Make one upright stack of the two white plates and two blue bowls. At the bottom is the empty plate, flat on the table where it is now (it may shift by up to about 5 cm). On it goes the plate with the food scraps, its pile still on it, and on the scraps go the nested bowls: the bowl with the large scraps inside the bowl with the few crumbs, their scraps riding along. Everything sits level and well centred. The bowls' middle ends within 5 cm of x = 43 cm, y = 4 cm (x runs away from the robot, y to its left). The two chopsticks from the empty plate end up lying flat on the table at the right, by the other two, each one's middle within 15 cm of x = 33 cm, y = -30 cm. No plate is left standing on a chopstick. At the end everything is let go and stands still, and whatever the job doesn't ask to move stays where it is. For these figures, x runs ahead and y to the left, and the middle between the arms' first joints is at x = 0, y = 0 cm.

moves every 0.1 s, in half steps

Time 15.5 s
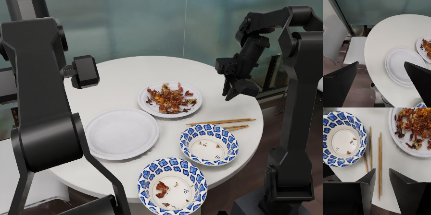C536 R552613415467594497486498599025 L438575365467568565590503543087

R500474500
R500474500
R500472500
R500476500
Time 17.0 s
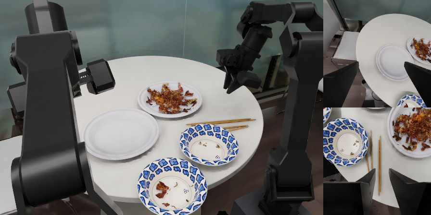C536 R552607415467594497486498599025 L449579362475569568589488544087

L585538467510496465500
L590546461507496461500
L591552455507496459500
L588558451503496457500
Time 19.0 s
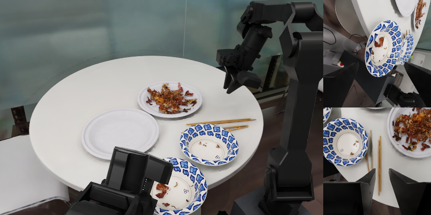C536 R552607415467594497486498599025 L498622327534571562534429562087

hold
hold
hold
L499512497500502500484
L499524497500502500484
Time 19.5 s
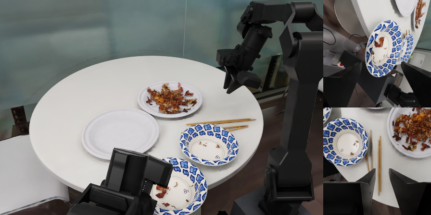C536 R552607415467594497486498599025 L498623326534571562534429562069

L498532495
L498524495500500500506
L500524500500500500474
L503528504500500500479
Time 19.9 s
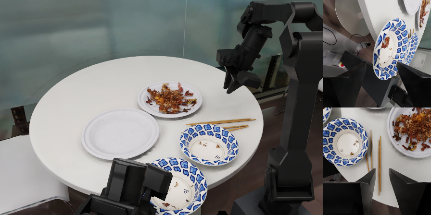C536 R552607415467594497486498599025 L498629326534571562535429562047

L502530505500500500489
L505526509500500500492
L507526512500500500480
L508520511498500499495
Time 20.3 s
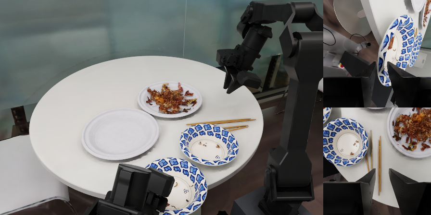C536 R552607415467594497486498599025 L499634328535570562535429561027

L503510508
L500504504500498500488
L502504501500500500486
L502504501500500500488
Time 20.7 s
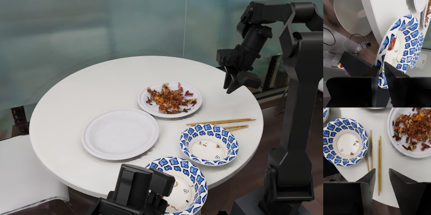C536 R552607415467594497486498599025 L499635329534570562534429562010

L501504503500500500496
L501504503500500500495
L502502501500500500496
L499506497
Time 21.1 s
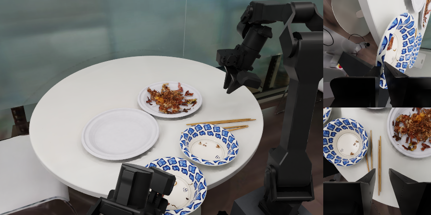C536 R552607415467594497486498599025 L500634330535569563534428560004

L498504499
L498504499
hold
L499502497
L496492503
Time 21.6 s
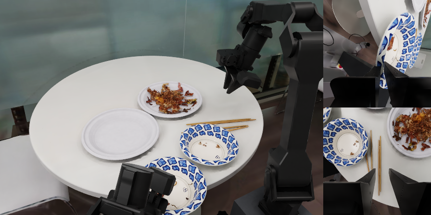C536 R552607415467594497486498599025 L500634330535570563534428561004

L494482508
L491474514
L490474517500498500497
L489472519
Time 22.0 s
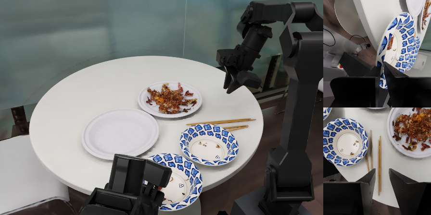C536 R552607415467594497486498599025 L497631332533571562533430563004

L490472517
L490472517
L494480513
L495480511503498499497
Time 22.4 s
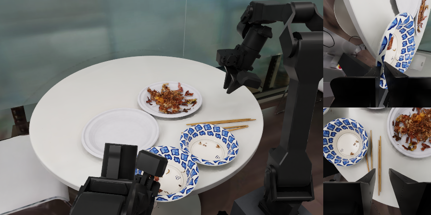C536 R552607415467594497486498599025 L496627334533571562533430563004

L494476513
L490470515
L490470515
L493470514502498501497
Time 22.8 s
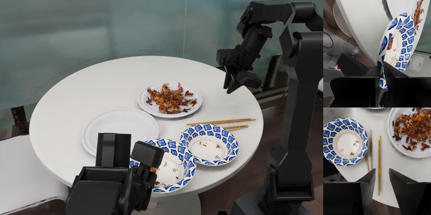C536 R552607415467594497486498599025 L494622337533571563532430563004

L491472514
L493470514
L491470514
L495468511
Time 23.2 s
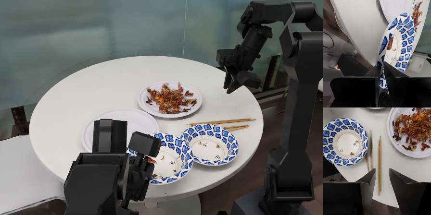C536 R552607415467594497486498599025 L492618339531572562532431565004

L494468508
L496468509500498500497
L496466509
L497474507
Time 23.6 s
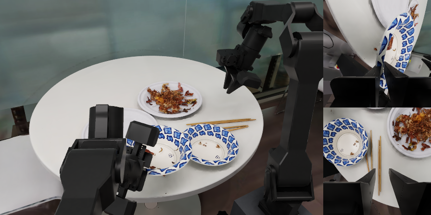C536 R552607415467594497486498599025 L491612341531572562531431565004

L497474507
L497472505
L498478504
L501490503
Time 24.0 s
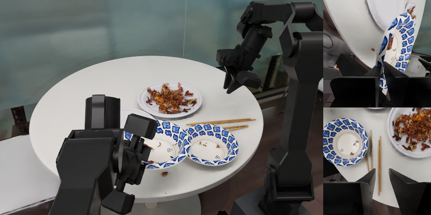C536 R552607415467594497486498599025 L491609342531572562531431566004

L501496503
hold
L499496502
L499496502
hold
